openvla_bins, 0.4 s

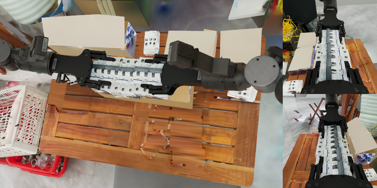R 17 -47 718, -85 -5 53, 16 -97 16, 52. L -81 -55 747, 99 15 -5, -16 97 -17, 52. Camera 866, -27 -24 -93

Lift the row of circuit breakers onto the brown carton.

129 121 129 128 128 131 39 129 121 129 130 129 131 37
